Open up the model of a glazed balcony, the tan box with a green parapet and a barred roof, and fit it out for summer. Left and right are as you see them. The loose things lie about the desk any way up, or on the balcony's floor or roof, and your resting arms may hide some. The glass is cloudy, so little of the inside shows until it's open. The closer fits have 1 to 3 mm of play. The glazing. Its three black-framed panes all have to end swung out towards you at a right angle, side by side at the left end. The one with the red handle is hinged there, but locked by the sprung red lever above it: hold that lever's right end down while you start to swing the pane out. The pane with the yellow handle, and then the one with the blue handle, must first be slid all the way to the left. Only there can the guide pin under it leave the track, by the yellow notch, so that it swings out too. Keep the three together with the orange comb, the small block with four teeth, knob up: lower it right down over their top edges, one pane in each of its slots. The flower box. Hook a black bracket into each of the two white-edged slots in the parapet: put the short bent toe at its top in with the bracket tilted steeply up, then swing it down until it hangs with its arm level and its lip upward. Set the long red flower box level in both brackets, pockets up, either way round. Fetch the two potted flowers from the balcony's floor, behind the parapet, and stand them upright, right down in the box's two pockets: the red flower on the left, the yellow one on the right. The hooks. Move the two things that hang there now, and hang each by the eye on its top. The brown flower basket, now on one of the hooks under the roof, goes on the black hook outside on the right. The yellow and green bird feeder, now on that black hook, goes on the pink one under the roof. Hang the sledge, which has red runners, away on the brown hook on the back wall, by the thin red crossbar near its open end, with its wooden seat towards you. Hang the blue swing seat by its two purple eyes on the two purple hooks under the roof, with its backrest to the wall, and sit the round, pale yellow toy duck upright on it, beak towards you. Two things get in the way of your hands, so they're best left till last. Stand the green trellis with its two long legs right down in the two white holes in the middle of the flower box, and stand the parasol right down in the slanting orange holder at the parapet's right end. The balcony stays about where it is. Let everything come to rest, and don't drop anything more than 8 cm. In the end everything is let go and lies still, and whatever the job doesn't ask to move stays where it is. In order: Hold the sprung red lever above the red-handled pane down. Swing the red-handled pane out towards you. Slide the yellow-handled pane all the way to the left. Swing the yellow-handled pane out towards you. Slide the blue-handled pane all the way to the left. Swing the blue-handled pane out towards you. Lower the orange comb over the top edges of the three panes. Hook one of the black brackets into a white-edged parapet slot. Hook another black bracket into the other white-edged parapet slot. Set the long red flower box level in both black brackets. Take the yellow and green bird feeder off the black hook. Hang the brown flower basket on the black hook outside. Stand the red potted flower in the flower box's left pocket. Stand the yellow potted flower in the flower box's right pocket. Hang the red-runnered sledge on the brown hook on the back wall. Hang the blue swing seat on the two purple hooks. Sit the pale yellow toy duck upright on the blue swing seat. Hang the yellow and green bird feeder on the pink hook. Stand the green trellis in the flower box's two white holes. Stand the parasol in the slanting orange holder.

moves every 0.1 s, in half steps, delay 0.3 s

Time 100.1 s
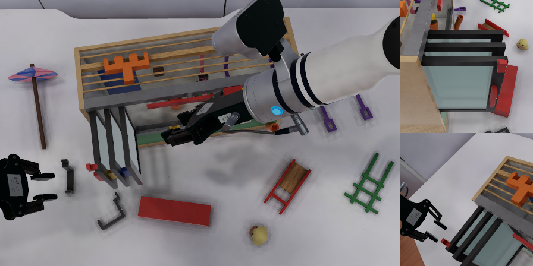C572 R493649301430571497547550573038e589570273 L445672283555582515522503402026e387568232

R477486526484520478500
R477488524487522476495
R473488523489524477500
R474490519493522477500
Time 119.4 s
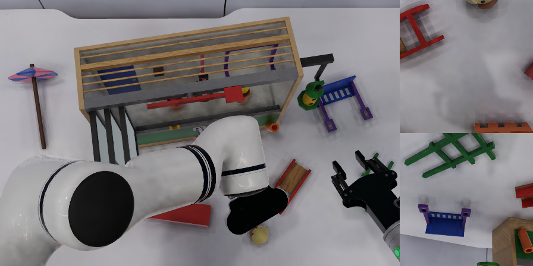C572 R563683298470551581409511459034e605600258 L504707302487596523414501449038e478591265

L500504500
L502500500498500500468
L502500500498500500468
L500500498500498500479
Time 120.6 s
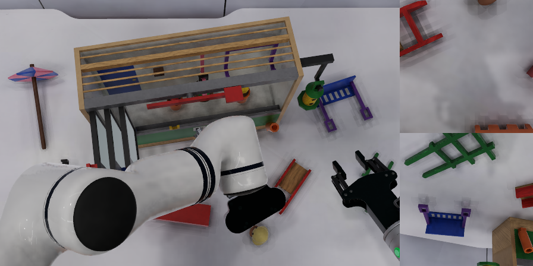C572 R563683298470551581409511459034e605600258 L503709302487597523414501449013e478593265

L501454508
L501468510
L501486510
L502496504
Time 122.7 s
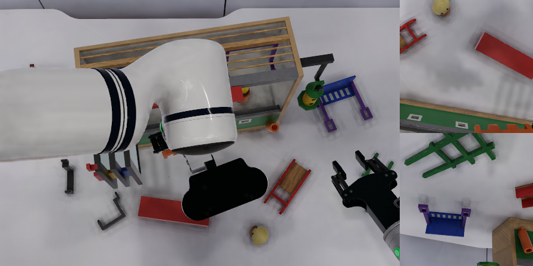C572 R563683298470551581409511459034e605600258 L493664302491597521407499464013e460553270

L427446506502510500490
L437476503504508500490
L450494498502506500490
L460496499502506498490
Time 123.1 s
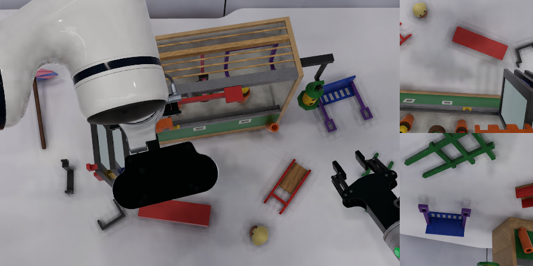C572 R563683298470551581409511459034e605600258 L482646303493597523403499475013e445541265

L466496500
L474504501500502500490
L484512500
L488516499
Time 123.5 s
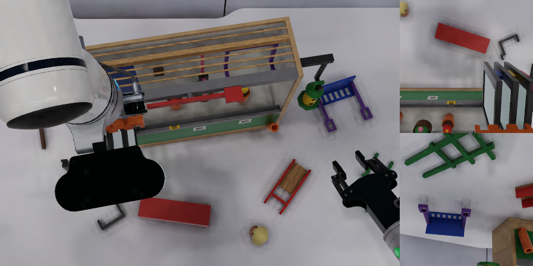C572 R563683298470551581409511459034e605600258 L473643303495597525402500481013e436538262

L488514499500502500490
L488514499
L488514497
L490512497
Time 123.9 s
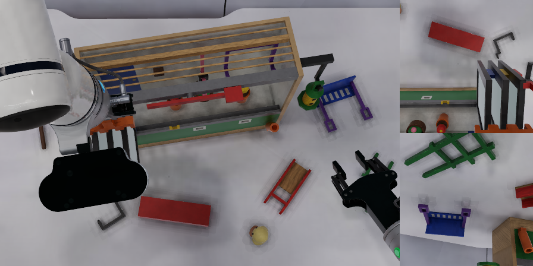C572 R563683298470551581409511459034e605600258 L470645303495597525402500482013e433538262

L494506499
L496502500
hold
hold
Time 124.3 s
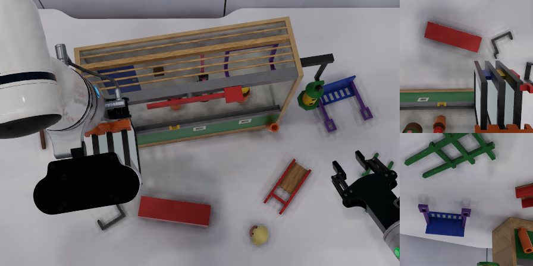C572 R563683298470551581409511459034e605600258 L469647303496597526402500482013e432539262

hold
L498508500
L498514500
L500516498
L500514496
L500514498
L500514498
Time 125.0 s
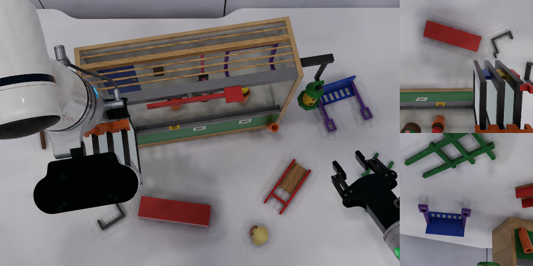C572 R563683298470551581409511459034e605600258 L468649303496597526402500482014e432540262

L500516498
L500516498
L500512498
L500506498
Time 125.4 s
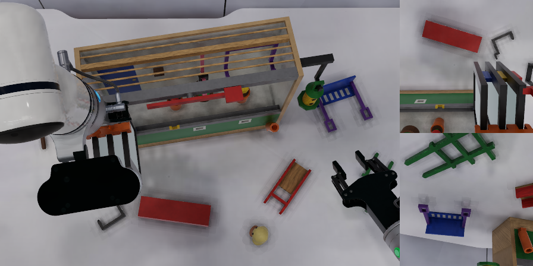C572 R563683298470551581409511459034e605600258 L468651303496597526402500482014e433541263

hold
hold
hold
L500500498500500502522
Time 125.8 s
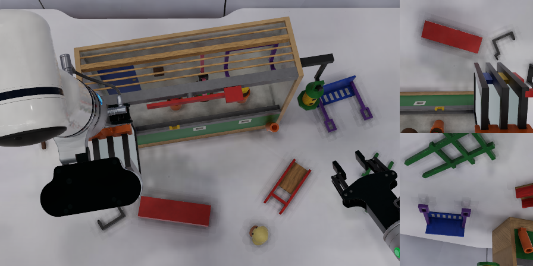C572 R563683298470551581409511459034e605600258 L468653303496597526402500482014e433542264

L500500498500500502522
L500500500500500500518
hold
L500494498
L500488496
L503480494
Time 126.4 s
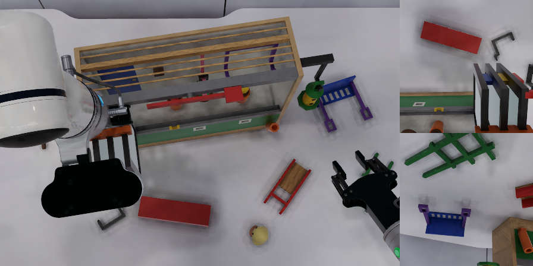C572 R563683298470551581409511459034e605600258 L468653303495597525402500482034e433541264

L505474494
L498472496502496496500
L494474497503490492500
L484480498502482484500
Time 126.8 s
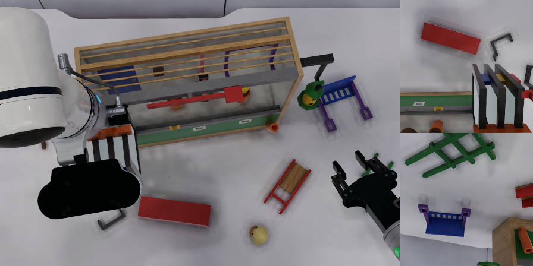C572 R563683298470551581409511459034e605600258 L468651302495597525402500482034e432540263

L480486498502476478500
L470496499503470474500
L470500499501468474500
L466506498499468476500
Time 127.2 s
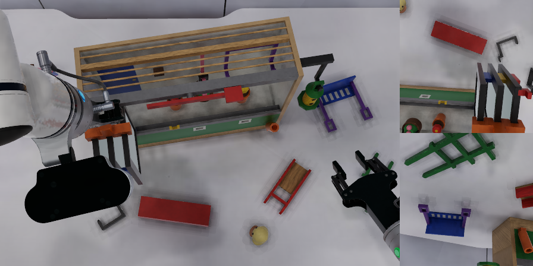C572 R563683298470551581409511459034e605600258 L467646301500596526404507474034e427538259

L470508497499468474500
L470514495499468474500
L470516495499468476500
L472518497499468476500
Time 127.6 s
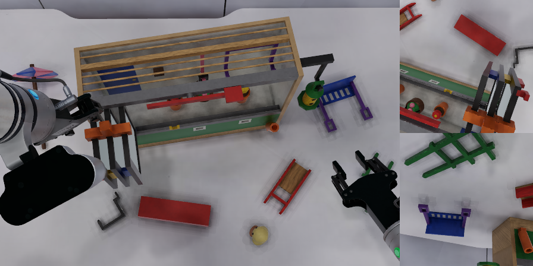C572 R563683298470551581409511459034e605600258 L462647301512595528415524454034e416537252

L472518497497468475500
L472520495497466475500
L474522495495466477500
L478524496497468477500
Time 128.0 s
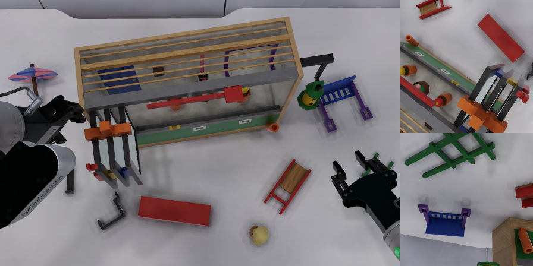C572 R563683298470551581409511459034e605600258 L457650300522592531432538437034e408539246

L478526498497466477500
L481528494495468477500
L482528496495466477500
L482532496496464479500
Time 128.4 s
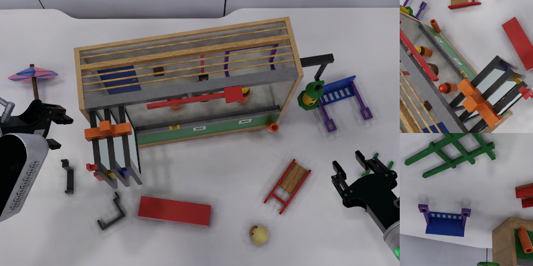C572 R563683298470551581409511459034e605600258 L452654300530589535456545422034e403542243

L486532496496468481500
L502526500500472480500e511512527
L494532499498466480500
L495534493496466481500
